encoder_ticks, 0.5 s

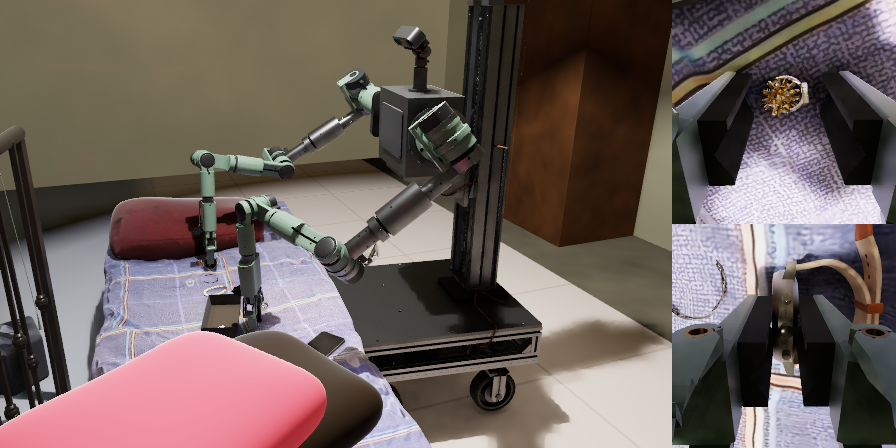R joints 149 -83 -94 -48 26 99 10, 688 -207 64, 4 17 -99, 13 -98 -16, 11. L joints 37 89 -40 -68 -47 96 -42, 570 177 21, -5 1 -100, -34 -94 1, 32. Torso joints 293. Base. Camera 659 1677 858, -20 -92 -34, -98 21 0
3746,1098,980,1504,2349,3180,2158,11,2468,3064,1592,1278,1512,3146,1572,32,293,0,0,2048

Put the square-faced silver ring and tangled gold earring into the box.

3746,1098,980,1504,2349,3179,2158,26,2467,3065,1592,1280,1516,3146,1573,21,293,0,0,2051
